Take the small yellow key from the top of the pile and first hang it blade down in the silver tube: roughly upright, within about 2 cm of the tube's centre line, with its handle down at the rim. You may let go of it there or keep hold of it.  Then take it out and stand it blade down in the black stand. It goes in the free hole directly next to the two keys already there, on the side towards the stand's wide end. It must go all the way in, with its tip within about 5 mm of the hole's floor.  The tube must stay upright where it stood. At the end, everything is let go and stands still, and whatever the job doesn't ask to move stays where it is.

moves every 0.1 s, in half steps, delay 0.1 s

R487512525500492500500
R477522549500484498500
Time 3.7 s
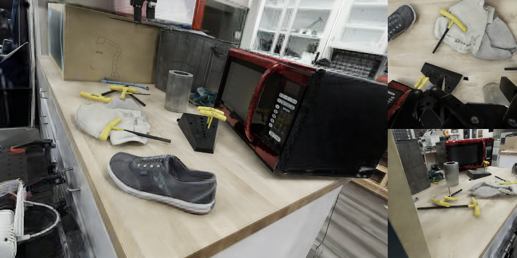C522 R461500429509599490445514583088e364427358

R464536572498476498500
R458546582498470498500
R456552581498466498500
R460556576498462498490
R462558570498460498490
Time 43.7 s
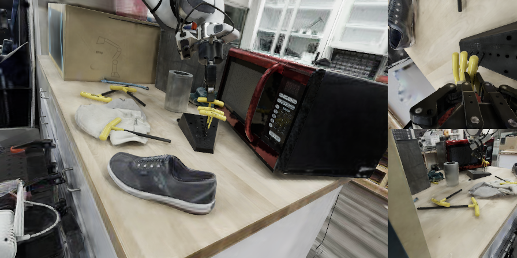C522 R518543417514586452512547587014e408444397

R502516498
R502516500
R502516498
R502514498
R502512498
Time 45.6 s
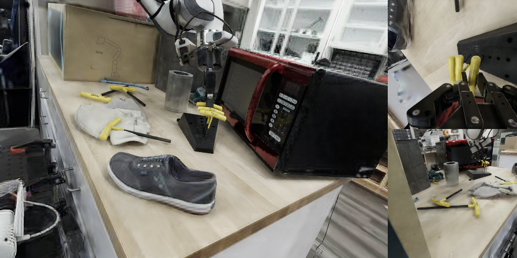C522 R519548416514586451512547587022e409446398

R498494504
R498494504
R498494504
R498494504
R497480510
R493464516
R489434523500500502516
R485406525498502502516
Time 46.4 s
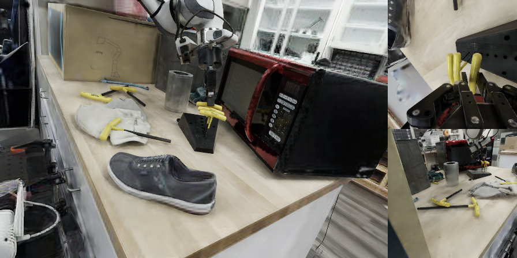C522 R519546418515586452512546588024e409445398

R483386523498502504535
R483376519498500504525
R487410511498498504522
R488448501498498504514
R490482495496498506505
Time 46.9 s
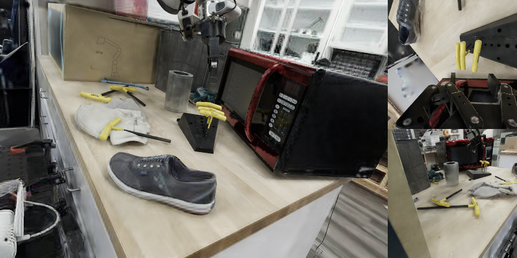C522 R518527423516587453514545588058e405442396

R491500490494498506500
R494502492494498506500
R494502492496498506500
R496502494
hold
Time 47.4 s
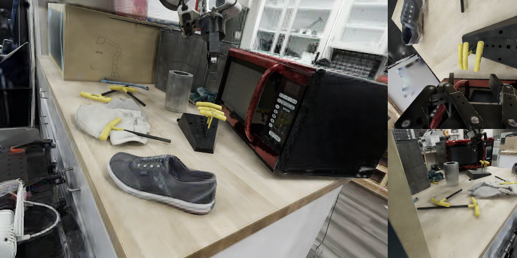C522 R517526422515587452512546588060e405442395

hold
hold
hold
R504500502
R504498502
hold
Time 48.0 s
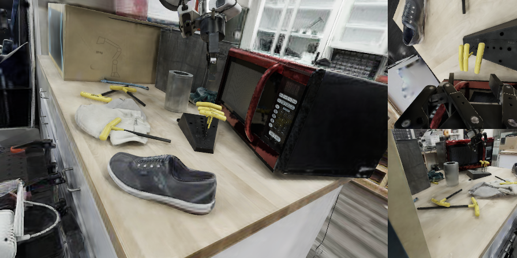C522 R517526422514586452511547588060e405442396

hold
hold
hold
hold
hold
hold
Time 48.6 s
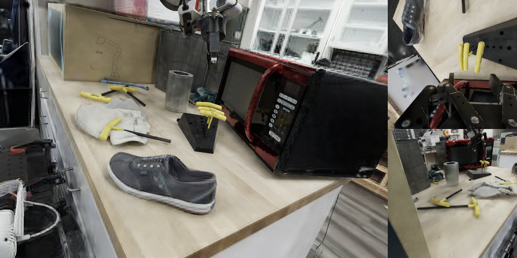C522 R517526422514586452512547587060e405442396

hold
hold
hold
hold
hold
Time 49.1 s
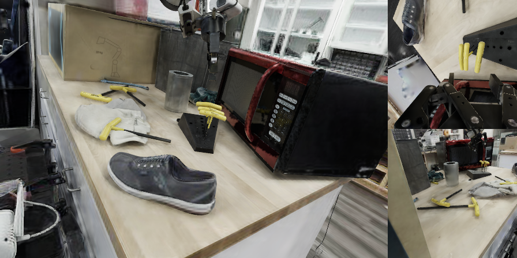C522 R517526422514586452512547587060e405442396

hold
hold
hold
hold
hold
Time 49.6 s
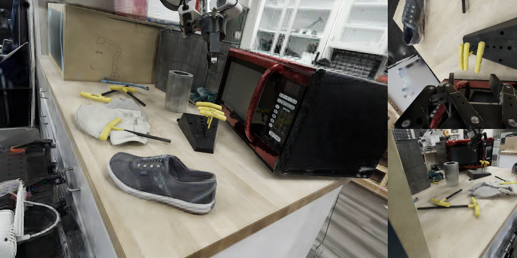C522 R517526422514586452512547587060e405442396

hold
hold
hold
hold
hold
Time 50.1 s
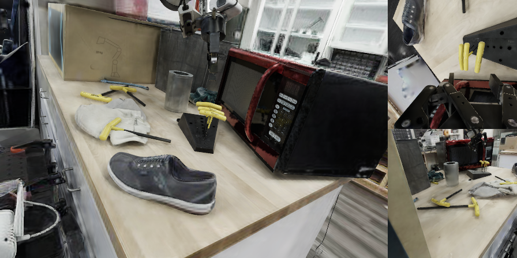C522 R517526422514586452512547587060e405442396

done
